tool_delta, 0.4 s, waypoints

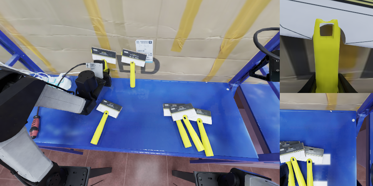R 356 245 212, 1 87 49, 100 0 -2, 98. L -186 464 425, 13 22 97, 99 0 -13, 25. Camera 550, -1 85 52, 100 1 0

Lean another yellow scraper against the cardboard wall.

R500500500 L497501500500499500535
